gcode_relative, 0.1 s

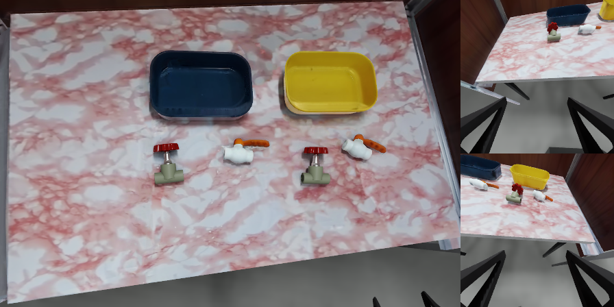R 607 -270 118, 84 -10 -53, -2 -99 16, 99. L 599 257 117, 82 6 -57, -1 -99 -12, 99. Base. Camera 823 140 791, 20 -14 -97, -14 -98 12

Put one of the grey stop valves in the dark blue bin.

T1 G91 G1 X0.0 Y0.0 Z0.0 A0.0 B0.0 C0.0 S99.0
T2 G91 G1 X0.0 Y0.0 Z0.0 A0.0 B0.0 C0.0 S98.9
M100 (base) 5.0 -0.6 0.1
